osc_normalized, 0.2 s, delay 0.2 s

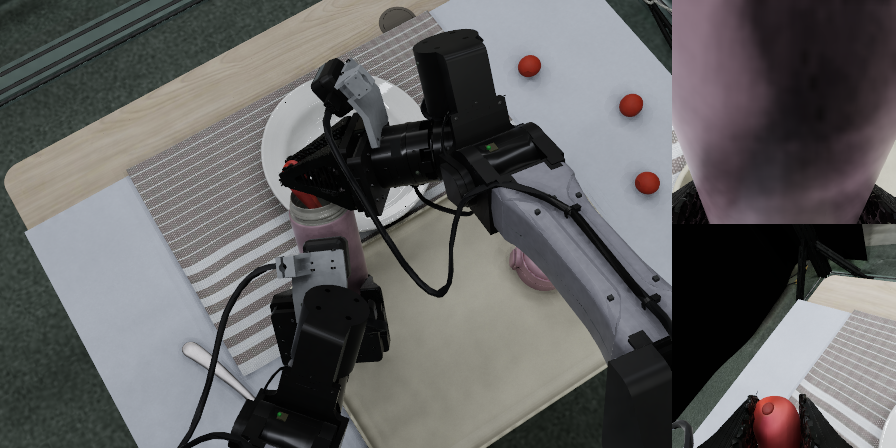R 427 -150 205, 50 77 -39, 59 -63 -50, 22. L 334 -143 86, 57 -51 -65, -50 -84 22, 65. Camera 116 -6 956, 30 -19 -93, -52 -85 0

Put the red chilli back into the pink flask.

[0.000, -0.002, 0.004, 0.000, 0.000, 0.000, 0.61, 0.000, 0.000, 0.000, 0.000, 0.000, 0.000, -0.29]
